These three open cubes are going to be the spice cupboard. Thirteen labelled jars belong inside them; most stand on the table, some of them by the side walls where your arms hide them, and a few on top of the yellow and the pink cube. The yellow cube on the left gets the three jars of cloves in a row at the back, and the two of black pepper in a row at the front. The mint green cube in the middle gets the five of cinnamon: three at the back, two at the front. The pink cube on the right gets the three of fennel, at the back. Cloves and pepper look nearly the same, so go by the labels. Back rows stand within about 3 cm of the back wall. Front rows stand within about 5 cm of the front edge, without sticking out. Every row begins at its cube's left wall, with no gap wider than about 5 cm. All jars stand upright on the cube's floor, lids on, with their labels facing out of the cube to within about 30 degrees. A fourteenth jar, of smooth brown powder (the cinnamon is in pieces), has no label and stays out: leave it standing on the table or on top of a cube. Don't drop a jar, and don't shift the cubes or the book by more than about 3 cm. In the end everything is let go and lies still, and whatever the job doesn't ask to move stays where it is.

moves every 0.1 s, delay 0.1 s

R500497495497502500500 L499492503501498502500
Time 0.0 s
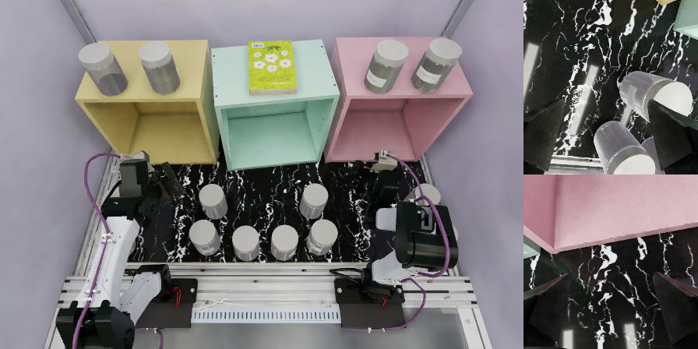C560 R580724385503531595598516492087 L425706351503574567588466533087

R500495491493505499500 L499484506503496504500
R498478489493506498500 L500469511506494506500
R497458492497508496500 L501454517509494508500
R495438497500509495500 L501439525513493510500
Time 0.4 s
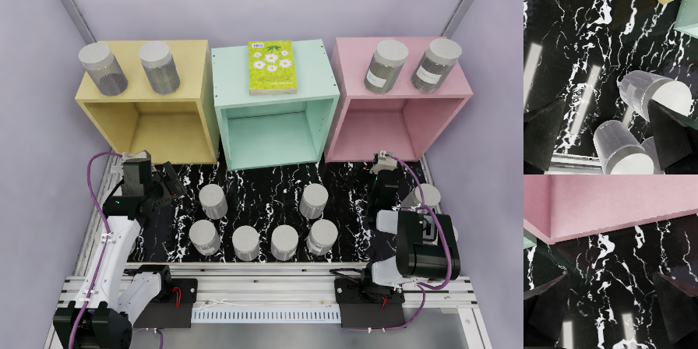C560 R579721381506537593598514488087 L427702352500573569589469533087

R495428500502510494500 L501433527515492512500
R495425499502511494500 L502433526514491513500
R496427496501511494500 L501432525514490514500
R496428494501511495500 L500431524513489515500
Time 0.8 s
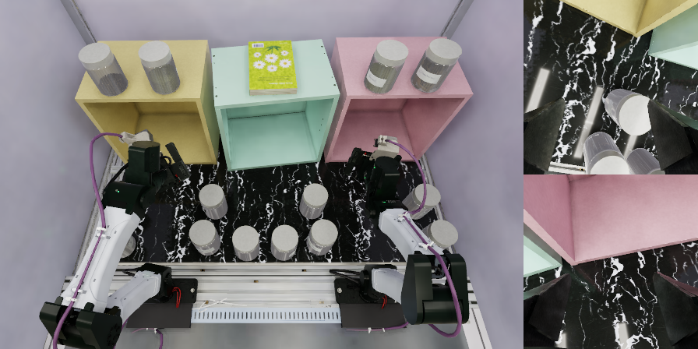C560 R575698382513530595598508484087 L431684361492562578592474531087

R497427493501512495500 L499431523513489516500
R496425492502512495500 L499431522512489517500
R496423492502512494500 L498432521512489517500
R497422491503512494500 L498432521511489518500
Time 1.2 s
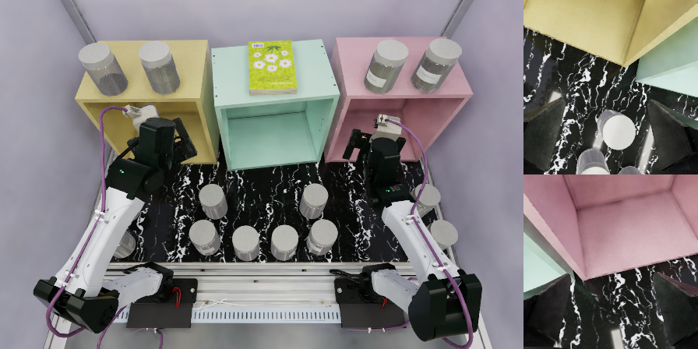C560 R571676382520526595598503479087 L435664369480551584593483532087

R497422491502512494500 L498432521511489518500
R497427494502511494500 L499435521510490519500
R496432496501510494500 L499438520509490519500
R496440498501509495500 L498446519508491516500
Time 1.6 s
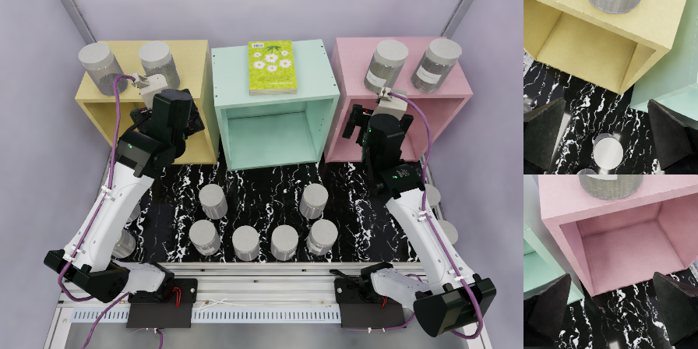C560 R567651383526519595596501473087 L438645378470538587593491536087

R497445500502507496500 L498452519507493514500
R500458504502505497500 L494465518505494511500
R503471507501504497500 L492475517504496509500
R504480508501503497500 L491483515503497507500
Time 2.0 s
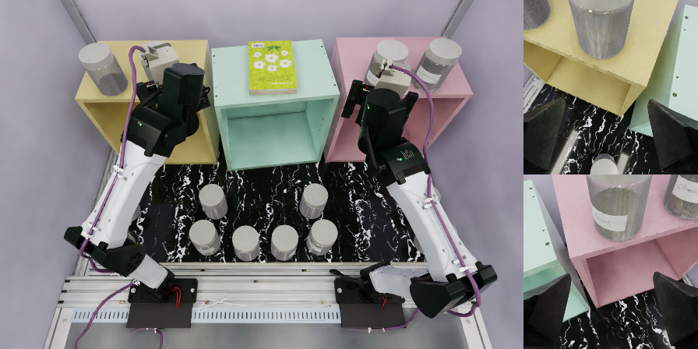C560 R565637385530515594595501470087 L440635385463530588592497539087

R503485508501502498500 L491487512502498505500
R506487507502502498500 L490486511504497503500
R507487506502502499500 L490486510504497501500
R508487506502502499500 L492488508504497500500
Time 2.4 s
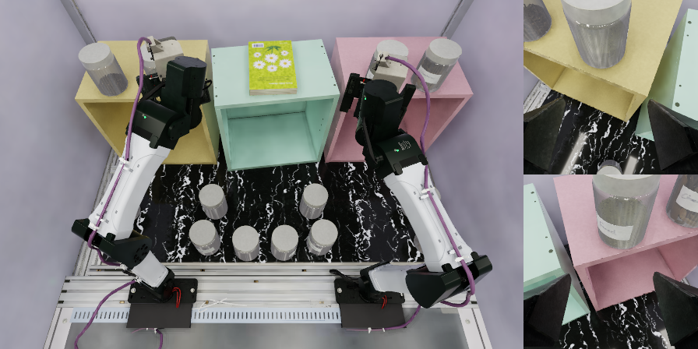C560 R564637388530517594595498469087 L439635388461530587592502540087

R507487507503502500500 L492489509504498500500
R506488508503502500500 L493491509504498500500
R505488508503501500500 L493491509504498500500
R504486506504501500500 L495492508503499500500
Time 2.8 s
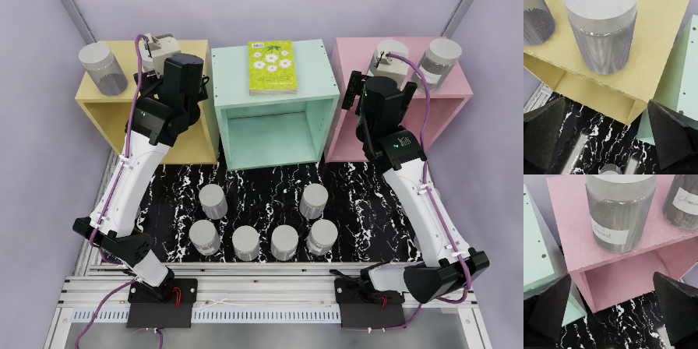C560 R566638390533518593594497467087 L437634390460529587591502542087

R503484504504500500500 L497493506
R501482501505500501500 L499494505
R501482501505500501500 L499492504
R501482501505500501500 L498491503503499499500
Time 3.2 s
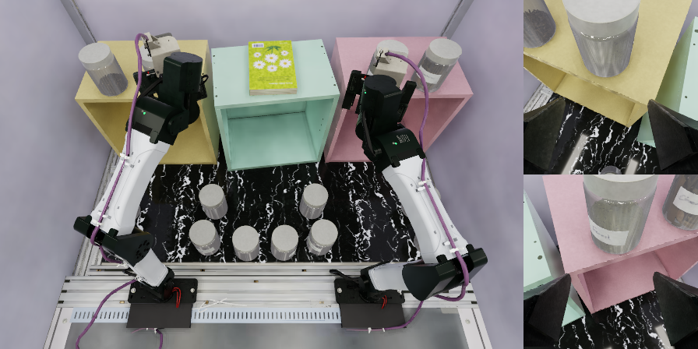C560 R567638391533518593594497467087 L436635391459529587591502542087

R501483501505500501500 L498491503503499499500
R501485501504500501500 L498491502503499499500
R501490501503500500500 L498493501
R500495501 L499495500
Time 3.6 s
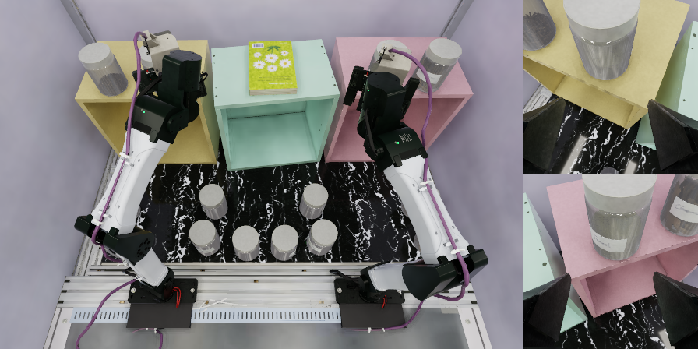C560 R567634391533515593594499467087 L436634392459528587591501542087

R500500501 L499497500
L499498500
hold
hold
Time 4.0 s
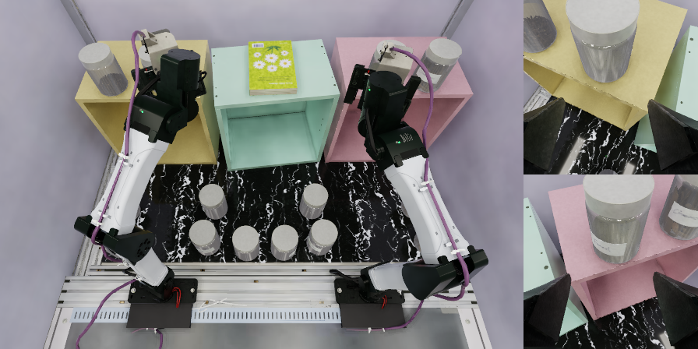C560 R567633391533514593594499467087 L436633392459527587591500542087

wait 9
R504502510500499500500 L495501510501501500500
R508503521501497501500 L490502521501503500500
R514506534 L485506533501503500500
R514507539 L487512539500504500500
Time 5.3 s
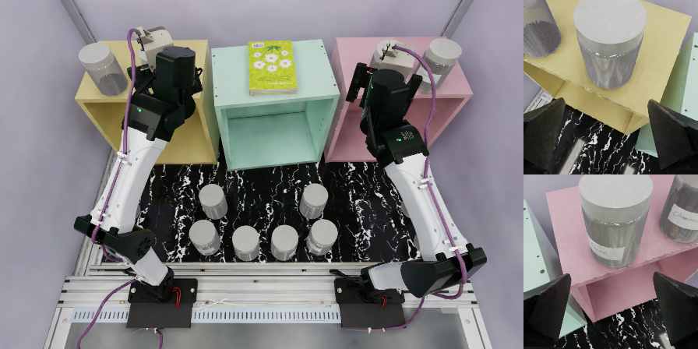C560 R570635396533515593594499466087 L431632395457526587589499545087

R509503533502497500500 L494514535499505500500
R505497527503497500500 L499513531499506500500
R503491521505498500500 L500509525500506499500
R504487518505499501500 L500505522501505499500
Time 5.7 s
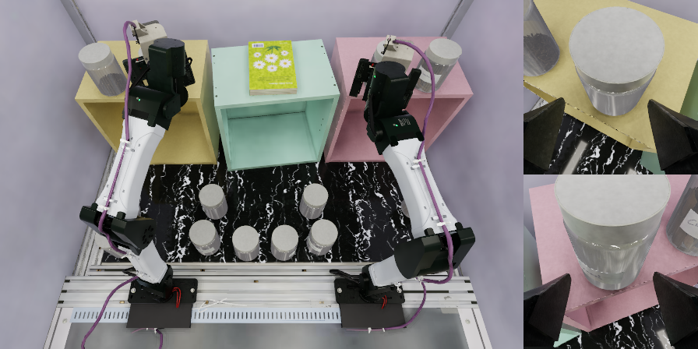C560 R574641405532517593595498467087 L427637405457527586590502545087

R504489517505499501500 L500503519501504498500
R503491512504499500500 L502501514501504499500
R502493510503499500500 L501501512501504499500
R502492508 L500501510501503499500
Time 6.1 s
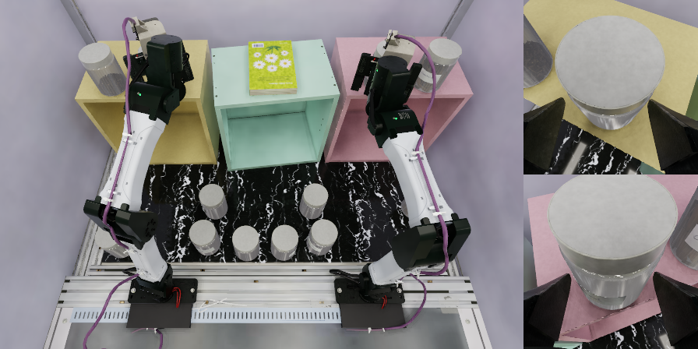C560 R575641410532516593595498467087 L425638409458527586590501544087

R502493508 L499502510
R503493509502500500500 L499503511
R503493509 L499503510
R502492508 L499503509500502499500
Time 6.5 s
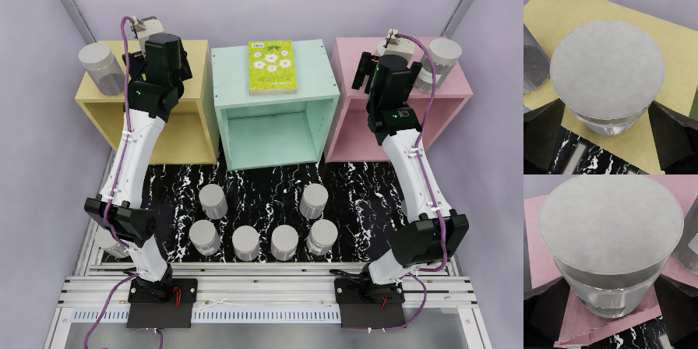C560 R576642412533517593594498467087 L424638411458527587590501544087

R502492504 L501502507
R501491502 L502501505
R500489501 L503500503
R499489501 L503500502
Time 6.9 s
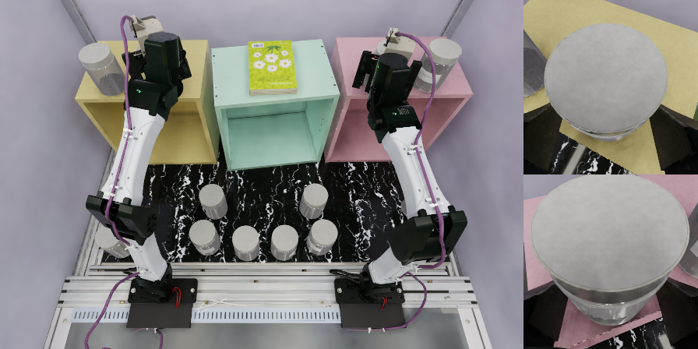C560 R577643413533517593594498467087 L423639412458527586590501544087

R499490500 L503499501
R499489500 L504500501
R499491500 L503500501
R499493500 L503499500
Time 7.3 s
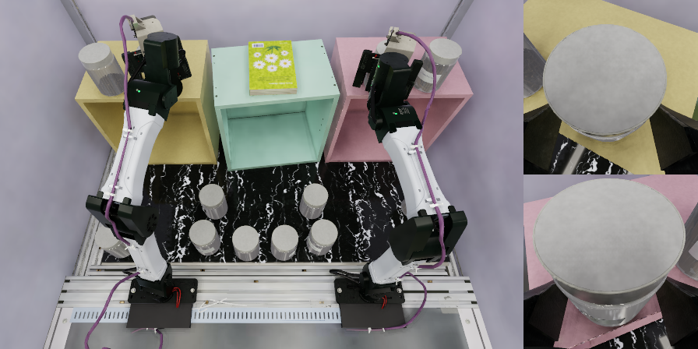C560 R577641413533515593594499467087 L424639413459527587590500543087

R499497500 L502499500
hold
hold
hold
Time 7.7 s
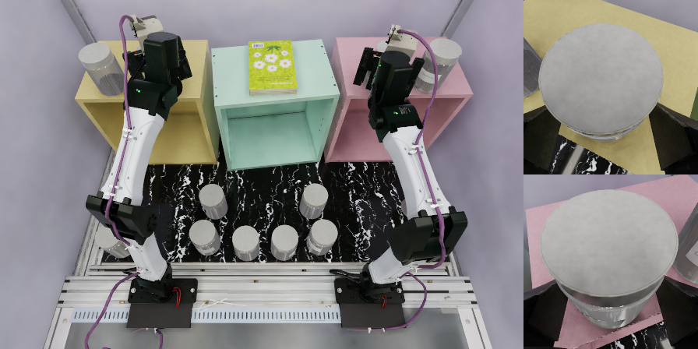C560 R577640413533514593594499467087 L424639413460528587591500542087

R500501500500501500463 L500499500500500500462
R500501500499501500463 L500499500500500500462
R500501500499501500470 L500499500500500500470
R501501500500501500470 L500499500500499500470
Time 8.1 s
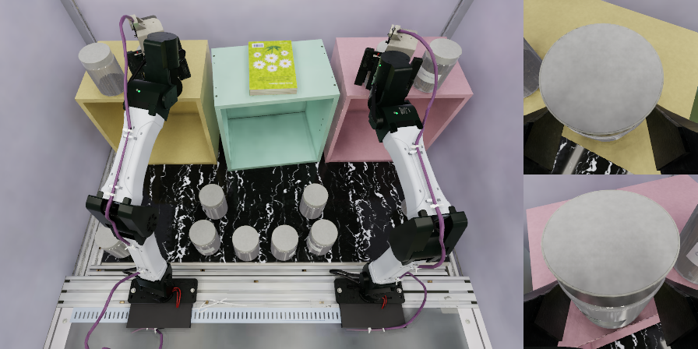C560 R577640414533514593594499467081 L424639413460528587591500542080

R502501500500501500470 L500499500500499500470
R502495497498501500490 L500495496498499501490
R501490495496501500490 L499491492496499502490
R499482491497500500490 L501482489497500501490
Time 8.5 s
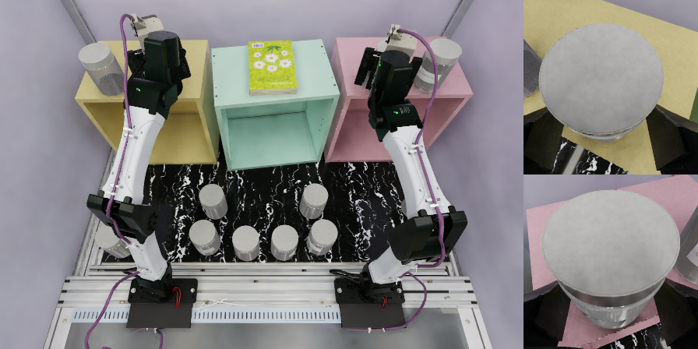C560 R577640414533516593594498467081 L424638413460529587591501542080

R497476487 L503475486500500501490
R497475477502498500490 L510476476501505500490
R495477470503496501490 L519480467501509500490
R495480463503494501490 L525486459499513500490
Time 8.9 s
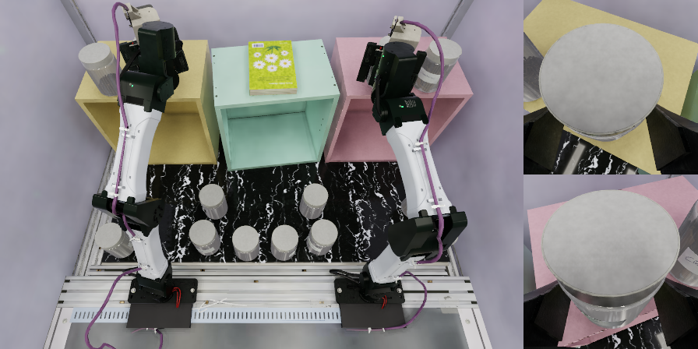C560 R577636412533518593595497467081 L425632411461528588591500540080

R494479455504493501490 L526483451500515500490
R495479453504492501490 L524478448502516499490
R496483456504491501490 L524481449504517499490
R496490460504491500490 L526486452503518499490
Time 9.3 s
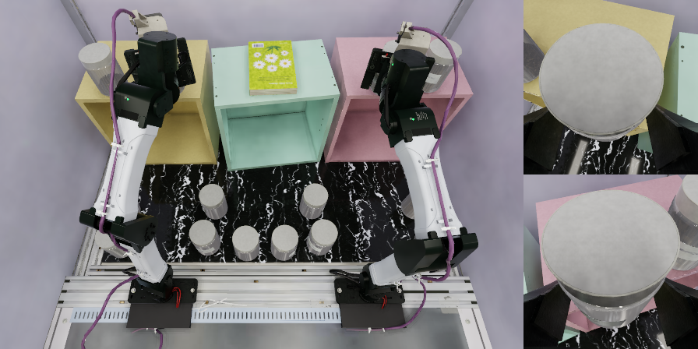C560 R576630400527516595596499473081 L434628397476529592597501525080

R496498464503490500490 L528492458503519499490
R497506467503490500490 L534496465504521498490
R498508469505489500490 L537502468505523498490
R497504478505491500490 L529501479505518498490
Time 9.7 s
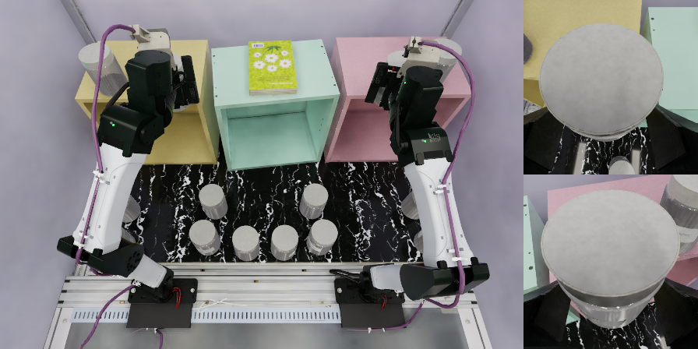C560 R576634389520517596598499480081 L443629384493531595600501506080

R496508483507489500490 L532502484506519497490
R494511488510488500490 L534503487508521497490
R495513491508489500490 L530505491507517497490
R495518493508489499490 L533509489506520497490
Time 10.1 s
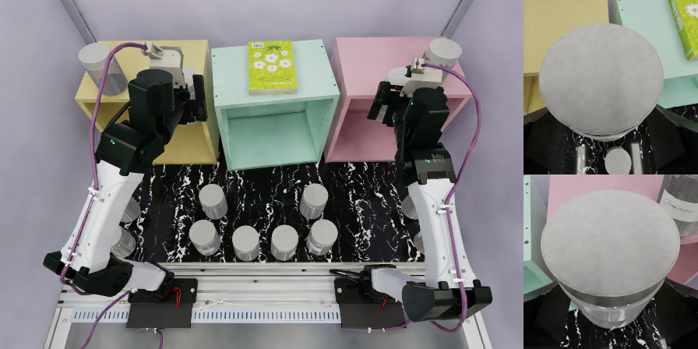C560 R578643384513518597599500487081 L451635379511531594599501488080

R495514497511488499490 L534507491508521496490
R495515498511489499490 L531507492508519496490
R497521499510489499490 L534512491507521496490
R496518503511488499490 L537511493508523496490
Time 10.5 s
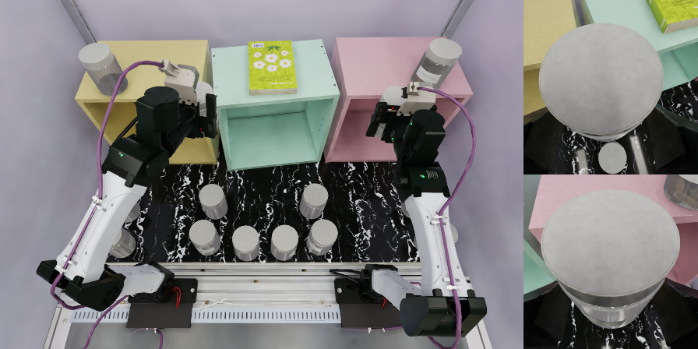C560 R578653383506518598600500494081 L458641376526531591596500472080

R496515504512489499490 L535511494508521496490
R496518506511489498490 L536515494508523496490
R495517508512488498490 L538515495509524495490
R495513508513489498490 L534512495509522495490
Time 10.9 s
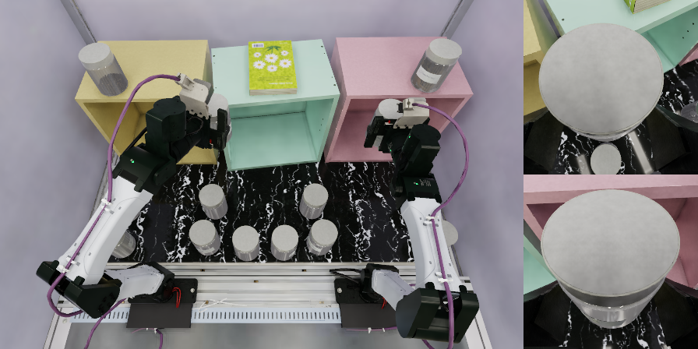C560 R579665385499516599600501501081 L467651375543531585589500455080

R497517512512489498490 L535513496509522495490
R497520515511489498490 L535513497509523495490
R496520516511489497490 L532512497509521495490
R497524516510489497490 L533517497508522496490
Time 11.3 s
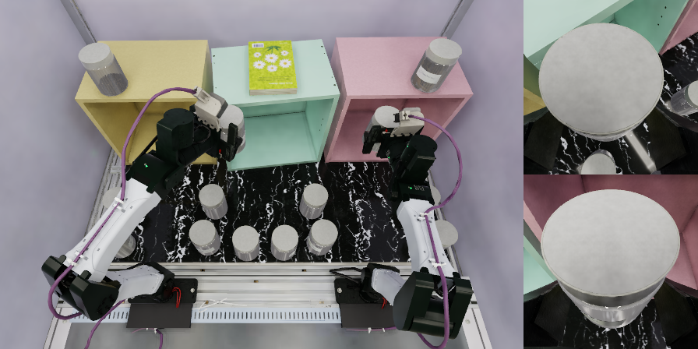C560 R580676388492513599600501508081 L476660374559530575579499439080

R496523517510489497490 L535521498508523496490
R496517517511489497490 L534522500507522496490
R496519518510489498490 L534527500506522497490
R496520518509489498490 L532527499506522497490
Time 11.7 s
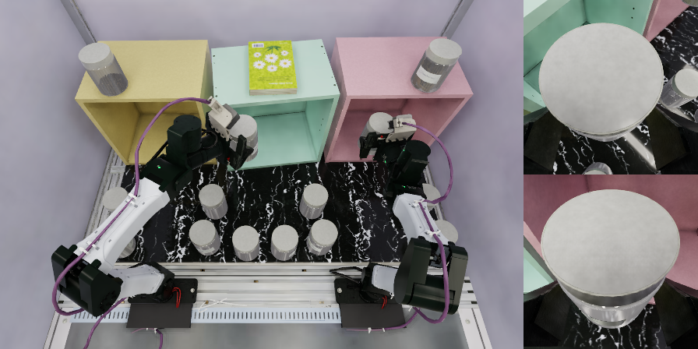C560 R581688394485513598599502515081 L484669374572529564567499425080

R496521519509489498490 L531525499507522496490
R496523521506489498490 L530527498507522496490
R495524522505488498490 L530528498506522497490
R495522524504487498490 L529529498506522497490
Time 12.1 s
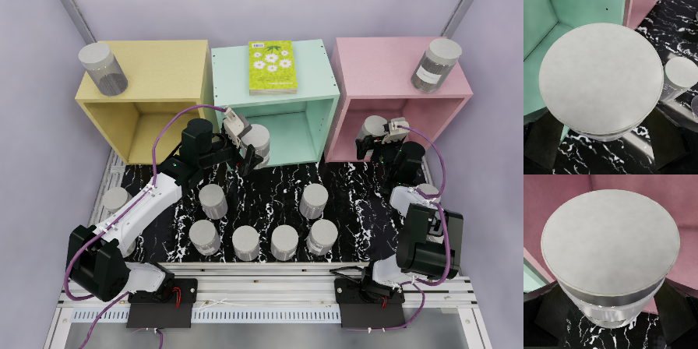C560 R581701401477515596597503523081 L493679375582528550552499415080

R496511531504487498490 L529530497506522497490
R497500538506487498490 L529533495506523497490
R497493539507487498490 L528533494505522497490
R496492539506488498490 L528534493505522497490
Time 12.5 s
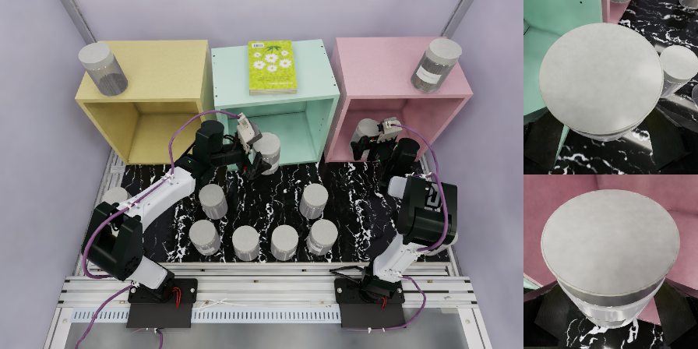C560 R581710411468518593595505531081 L500691376589528535537500407080

R496496536504489498490 L528534493504522496490
R496498536503490498490 L527534494504522496490
R494499532503492499490 L525531494504519496490
R492501527502493499490 L522523495505516496490
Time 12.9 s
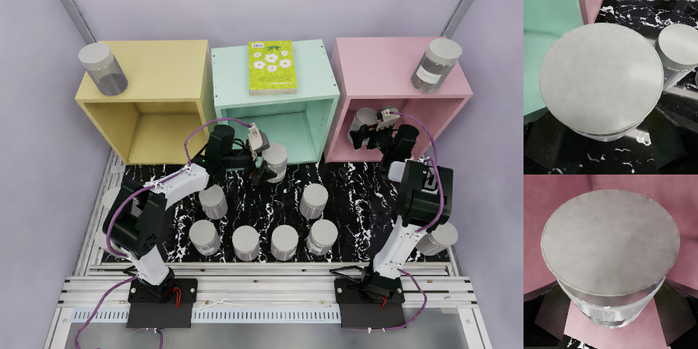C560 R582711422463516591593503537081 L505705377593530522524497403080

R491501520502494500490 L520511497506513495490
R490498516502495499490 L518502498507511494490
R489494511502495499490 L515494498507509493490
R487493508503495499490 L511495496505508494490
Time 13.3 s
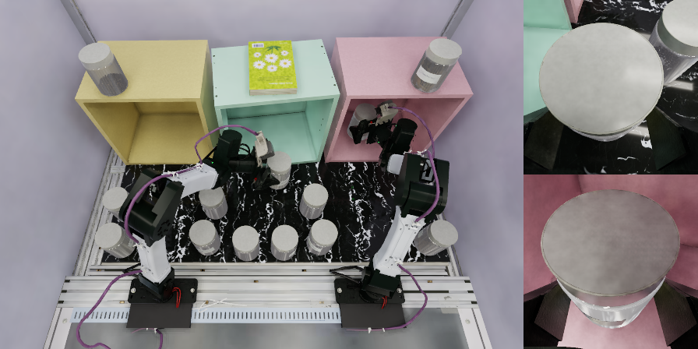C560 R583714429462517591592504538081 L509715377594530514516497401080

R488493507503495500490 L509497495504507495490
R489494507503495500490 L508499494503506496490
R489495507503496500490 L507501494502505497490
R488493507503496500490 L506502493501505497490
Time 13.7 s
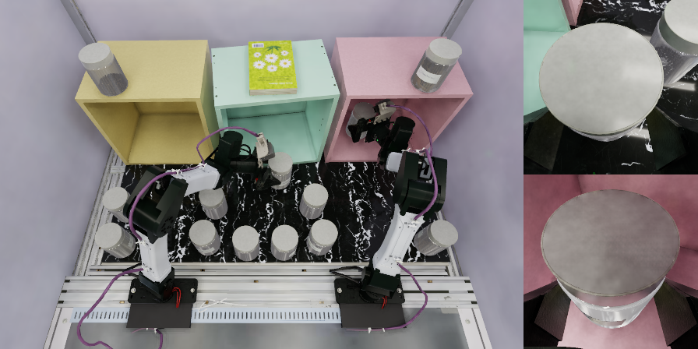C560 R582715430461517591592504539081 L510716378595529513514498401080

R487492507503496500490 L506502492501505498490
R488491507504496499490 L506503492500505498490
R490491506503496500490 L505502492500505498490
R492491504503497500490 L505500492501505497490
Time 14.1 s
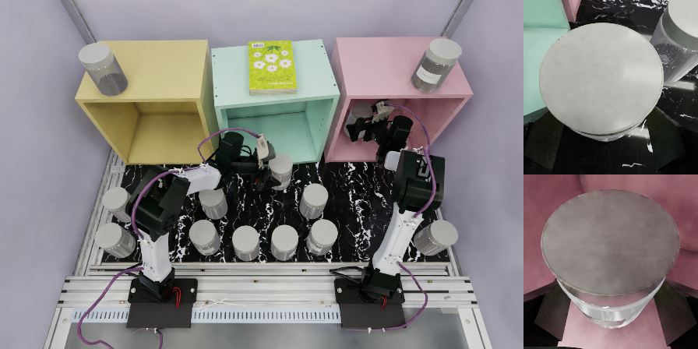C560 R581716432460517590592504540081 L510719378595530513514497401080

R492490503503497500490 L505497492501504497490
R492490502503497500490 L505495492502504497490
R492490502503497500490 L505495492501504497490
R493491502503497500490 L505496491501504497490
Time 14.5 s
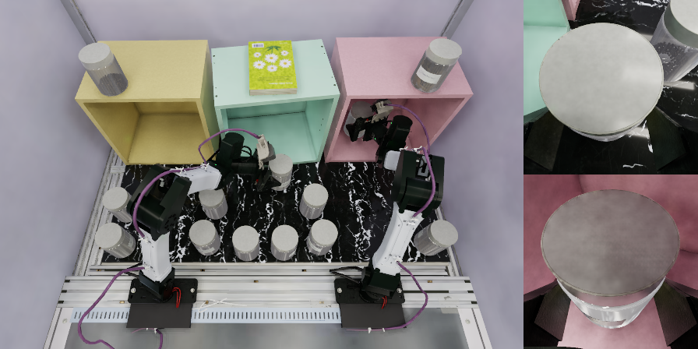C560 R580716432460517590591503540081 L510719378595529513514498401080

R494491502503497500490 L504496491500504498490
R496493501502498500490 L502498492500503498490
R498495500 L500501494
R500496500 L498501496
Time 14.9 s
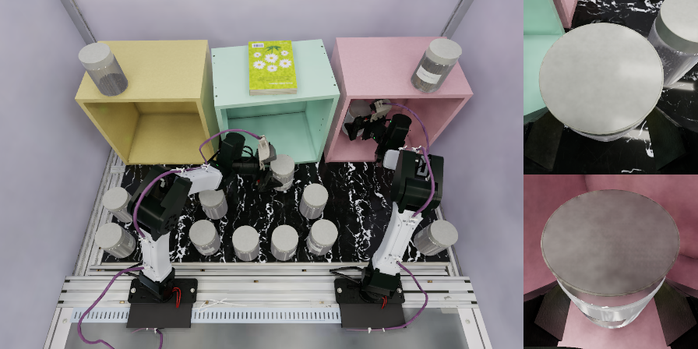C560 R579715433458516589591503542081 L512718376596526510511499401080

R500497500 L498501497
R500497500
R501497500
R501498500
